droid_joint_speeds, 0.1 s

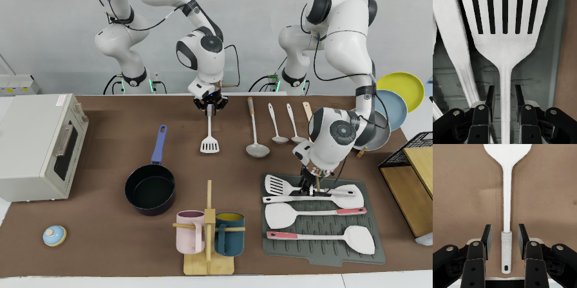R joints 46 -1 1 -131 4 128 47, 327 -34 84, -6 -1 -100, -1 -100 1, 34. L joints -5 28 -10 -98 5 127 86, 658 297 29, 0 -1 -100, -99 16 0, 26. Camera 1056 -53 883, -58 4 -82, 3 100 2

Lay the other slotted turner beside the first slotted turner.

[0.00, 0.01, 0.01, 0.01, 0.00, 0.01, 0.00, 0.61, 0.00, 0.00, 0.00, 0.01, 0.00, 0.00, 0.00, 0.70]
